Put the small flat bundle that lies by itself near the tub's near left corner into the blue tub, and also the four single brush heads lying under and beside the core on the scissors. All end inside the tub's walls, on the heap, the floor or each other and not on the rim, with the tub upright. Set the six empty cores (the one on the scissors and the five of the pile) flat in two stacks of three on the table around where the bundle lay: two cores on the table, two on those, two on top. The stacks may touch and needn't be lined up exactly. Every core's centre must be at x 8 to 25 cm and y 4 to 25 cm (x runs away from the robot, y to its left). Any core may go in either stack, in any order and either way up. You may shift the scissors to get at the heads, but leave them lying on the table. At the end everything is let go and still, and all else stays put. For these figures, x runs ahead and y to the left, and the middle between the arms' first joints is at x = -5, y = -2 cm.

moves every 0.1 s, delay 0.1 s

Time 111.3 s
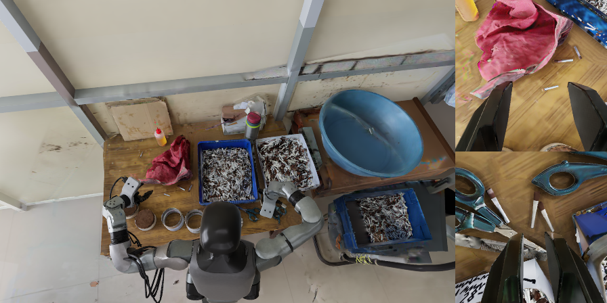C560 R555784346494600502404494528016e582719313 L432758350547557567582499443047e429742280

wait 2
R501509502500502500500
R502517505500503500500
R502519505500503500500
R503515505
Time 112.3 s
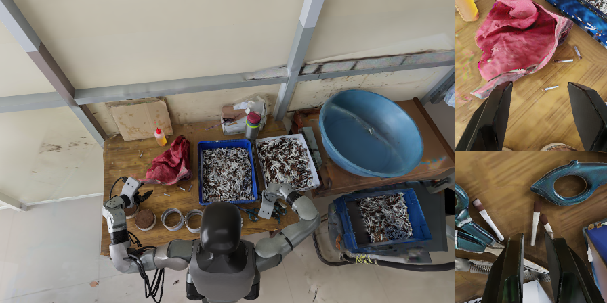C560 R554792347493600502405493530011e580723315 L432758350547557567582499443047e429742280

R503503499500501498495
R503502499
R503502499
R503502499
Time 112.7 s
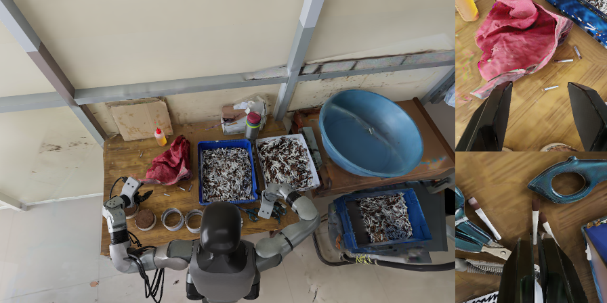C560 R554792347493600502405492531003e580723315 L432758350547557567582499443047e429742280

R504490499
R505478499
R504460498
R501449498
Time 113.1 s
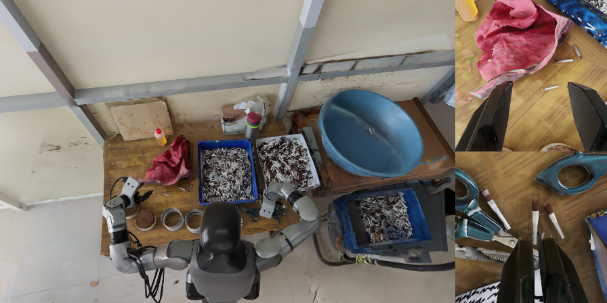C560 R556788347495600503405495532003e581721314 L432758350547557567582499443047e429742280

R498462499
R497482498
R497496499
R498497501
